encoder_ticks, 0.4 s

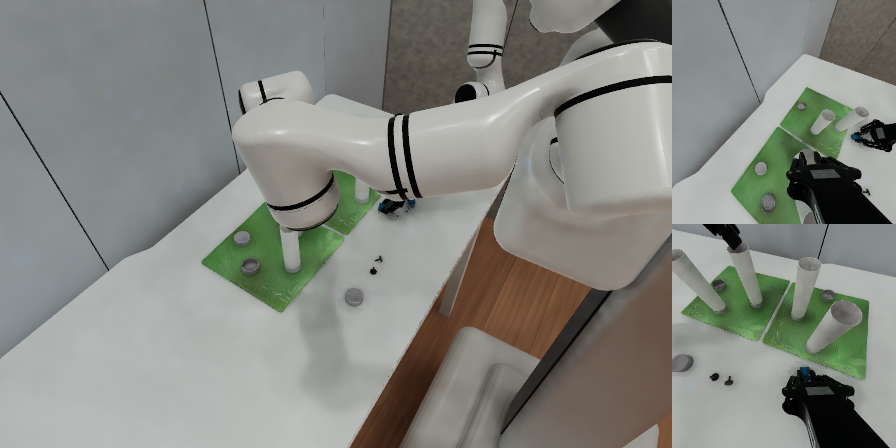R joints 73 95 -19 93 13 -42 -54, 324 -112 19, 40 16 -90, 37 -93 0, 19. L joints -59 -88 134 66 98 50 -167, 457 60 147, 27 -38 -88, -81 -59 0, 23. Camera 22 571 747, 37 -57 -73, -84 -54 0
2876,3126,1836,3109,2198,1565,1429,19,1373,1051,3574,2798,3165,2611,152,23

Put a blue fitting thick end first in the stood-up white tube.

2961,3040,1851,3235,2250,1543,1431,12,1378,1074,3576,2837,3161,2628,158,22
